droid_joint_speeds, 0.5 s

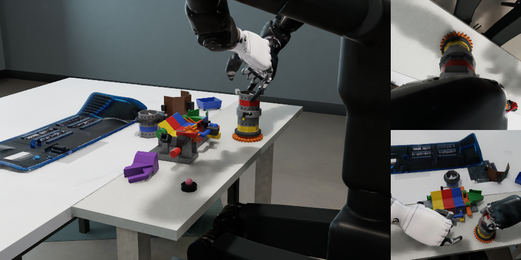R joints -83 -51 104 -8 -69 -16 -29, 376 -91 124, 26 21 -94, -61 79 1, 55, tips -34 78 169, -36 151 179, -33 94 115, -52 95 113, -70 99 108. L joints -103 55 -121 -27 77 4 34, 317 53 210, 47 -49 -74, -75 -66 -3, 78, tips 2 75 166, 4 169 178, 14 99 111, 32 102 111, 50 107 111. Camera -226 1169 466, 50 -81 -30, -85 -53 0

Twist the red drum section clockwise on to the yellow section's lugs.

[-0.11, 0.05, 0.25, 0.01, 0.06, 0.19, -0.06, 0.87, 0.000, 0.000, 0.000, 0.000, 0.000, 0.000, 0.000, 0.000, 0.000, 0.000, 0.000, 0.000, 0.000, 0.000, 0.000, 0.00, 0.00, 0.00, 0.00, 0.00, 0.00, 0.00, 0.04, 0.000, 0.000, 0.000, 0.000, 0.000, 0.000, 0.000, 0.000, 0.000, 0.000, 0.000, 0.000, 0.000, 0.000, 0.000]
